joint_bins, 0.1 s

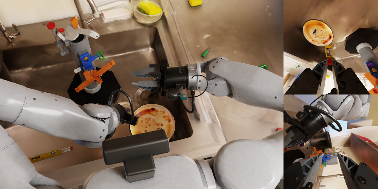R joints -9 -13 -19 -116 -19 -36 -19, 346 -48 352, 21 98 -4, 18 1 98, 37. L joints -26 -63 50 -135 48 12 -38, 326 -11 203, 44 -40 -80, 57 82 -10, 9. Camera -71 19 1115, 43 -9 -90, -21 -98 0

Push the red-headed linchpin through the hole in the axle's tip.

128 128 128 128 128 128 128 111 119 135 120 124 107 123 119 0
